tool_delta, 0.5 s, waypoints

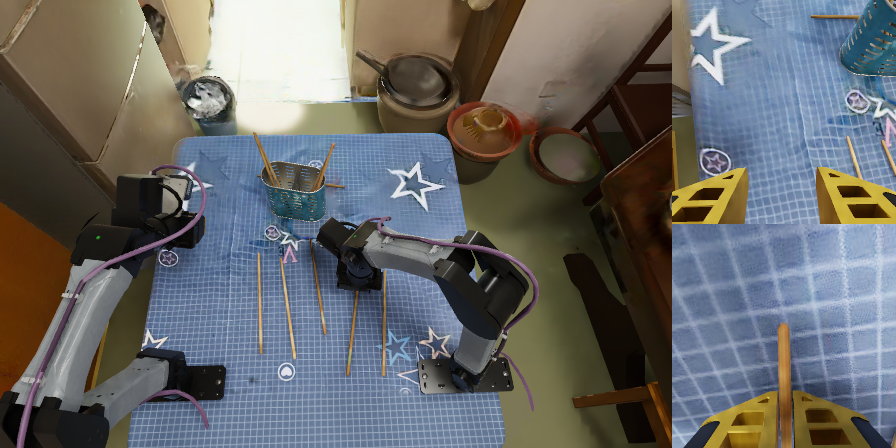R 60 908 320, 1 100 3, 99 -1 -14, 3. L -297 713 385, 7 80 60, 99 0 -12, 33. Camera 920, 1 88 47, 100 -1 0

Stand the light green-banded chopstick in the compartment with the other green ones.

R503497449501501500497 L500500500500500500501
